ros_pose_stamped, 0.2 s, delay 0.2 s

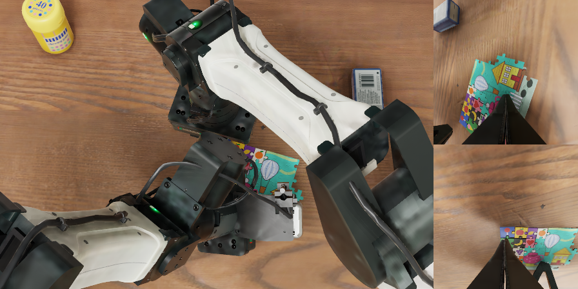R 371 63 37, 4 1 -100, -25 -97 -2, 0. L 283 12 15, 41 -46 -79, -90 -5 -43, 0. Camera 5 1 850, 39 7 -92, 6 -100 -5
right_pose: {position: {x: 0.3707, y: 0.0627, z: 0.0369}, orientation: {x: -0.992, y: 0.126, z: -0.021, w: 0.007}}
right_gripper: {position: 0.0000}
left_pose: {position: {x: 0.2829, y: 0.0117, z: 0.0154}, orientation: {x: 0.648, y: -0.689, z: 0.325, w: 0.011}}
left_gripper: {position: 0.0000}

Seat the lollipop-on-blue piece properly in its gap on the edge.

right_pose: {position: {x: 0.3585, y: 0.0067, z: 0.0806}, orientation: {x: -0.998, y: 0.063, z: -0.018, w: 0.002}}
right_gripper: {position: 0.0601}
left_pose: {position: {x: 0.2886, y: 0.0082, z: 0.0362}, orientation: {x: 0.639, y: -0.683, z: 0.355, w: 0.004}}
